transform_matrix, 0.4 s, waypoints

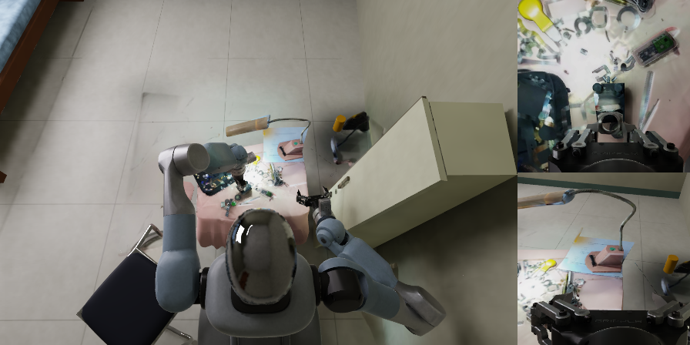R 437 -231 228, 83 7 -55, 11 -99 5, 104. L 520 82 69, 0 0 -100, -87 -50 0, 32. Camera -95 11 1386, 47 -2 -88, -2 -100 1
right matrix: 0.539 0.114 0.835 0.437 0.101 -0.992 0.071 -0.231 0.836 0.046 -0.546 0.228; gripper: 0.104
left matrix: 0.498 -0.867 -0.001 0.520 -0.867 -0.498 -0.003 0.082 0.002 0.003 -1.000 0.069; gripper: 0.032

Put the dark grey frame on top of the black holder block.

left matrix: 0.503 -0.864 0.001 0.525 -0.864 -0.503 -0.003 0.077 0.004 0.001 -1.000 0.062; gripper: 0.028
